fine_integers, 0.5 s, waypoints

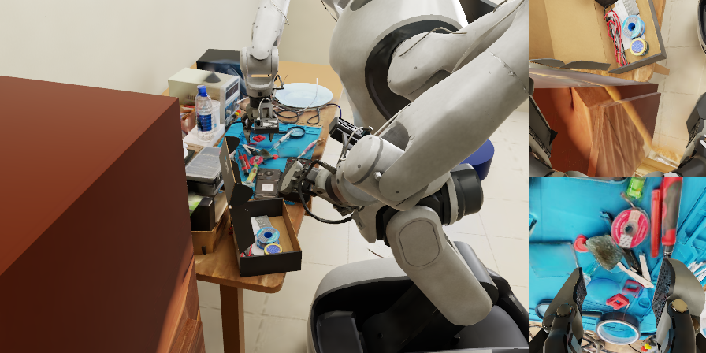R 286 -240 75, 0 3 -100, 100 1 0, 62. L 213 323 261, 28 -71 -64, -86 11 -50, 120. Camera 349 1063 786, -5 -84 -54, -100 6 0
28552,-23971,7476,-21919,-22184,-418,6231,21308,32261,26054,15540,-21763,12085,12028

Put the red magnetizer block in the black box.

28275,-32819,6207,-22620,-21667,-242,5792,21325,32269,26051,15561,-21758,12086,12060
